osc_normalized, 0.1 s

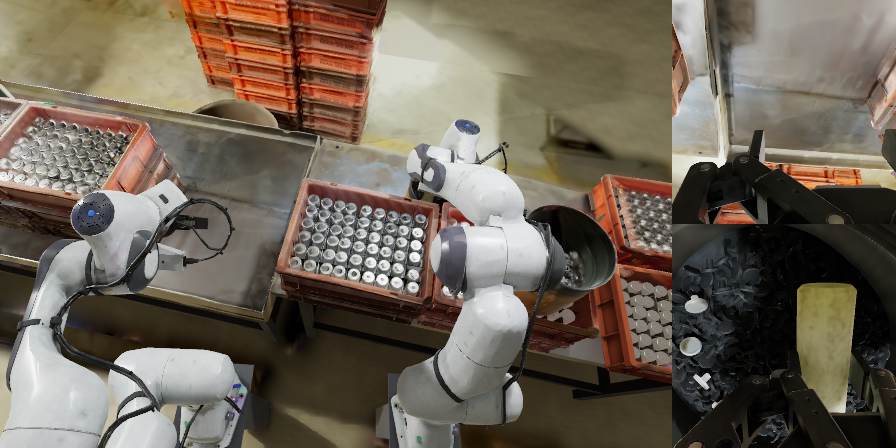R 624 -325 147, 0 7 -100, 25 97 6, 40. L 347 352 388, 46 -1 -89, 1 100 -1, 88. Camera -84 -37 1192, 49 1 -87, 6 -100 1

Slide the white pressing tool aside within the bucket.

[-0.003, -0.001, 0.000, 0.000, 0.000, 0.000, 1.00, 0.000, 0.000, 0.000, 0.000, 0.000, 0.000, -1.00]
